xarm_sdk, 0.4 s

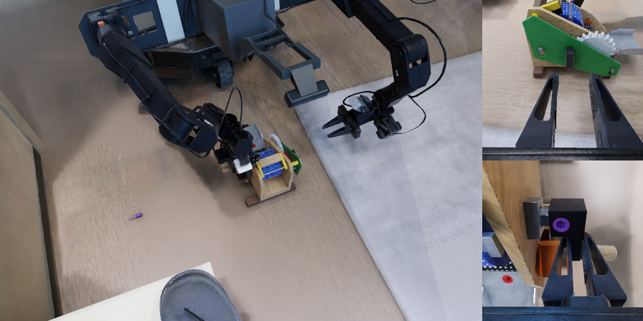R 257 -118 99, 26 0 -97, -1 -100 0, 10. L 274 189 156, -1 -98 -17, -100 1 0, 26. Camera 806 -337 1129, -47 20 -86, 39 92 0
right.set_servo_cartesian([257.1, -118.2, 98.9, -179.9, -15.0, -0.6])
right.set_gripper_position(90)
left.set_servo_cartesian([273.9, 188.7, 156.3, -179.3, -80.0, -91.5])
left.set_gripper_position(242)

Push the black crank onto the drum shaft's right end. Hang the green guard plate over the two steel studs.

right.set_servo_cartesian([257.5, -111.1, 98.9, -179.8, -14.9, -0.5])
right.set_gripper_position(0)
left.set_servo_cartesian([273.9, 188.7, 156.1, -178.9, -80.0, -91.9])
left.set_gripper_position(254)
